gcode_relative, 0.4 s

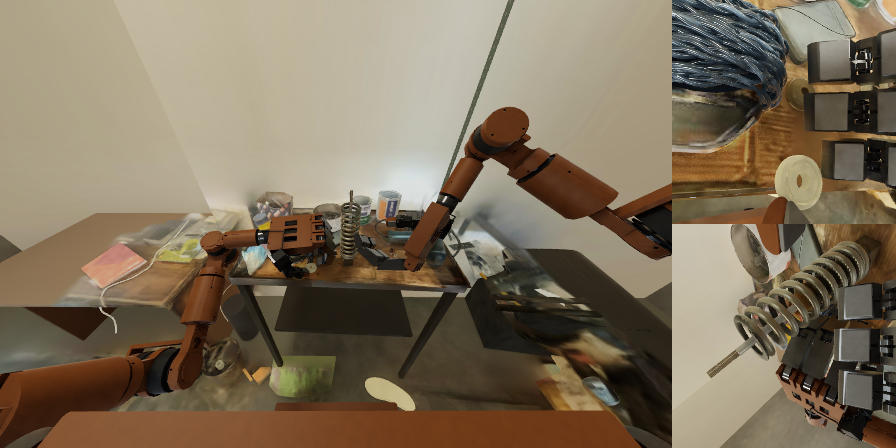R 533 -139 205, 83 55 1, 55 -83 0, 59, tips -133 -50 134, -160 -116 132, -137 -145 130, -114 -171 117. L 503 82 66, 13 7 -99, 79 -61 6, 28, tips -133 63 126, -133 104 120, -100 122 122, -75 146 111. Base. Head 0 36. Camera 82 1 547, 81 0 -59, 0 -100 0

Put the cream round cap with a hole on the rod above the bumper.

T1 G91 G1 X0.0 Y0.0 Z0.0 A0.0 B0.0 C0.0 S58.7
T2 G91 G1 X-0.1 Y0.4 Z8.1 A-0.3 B-0.6 C-0.1 S27.1
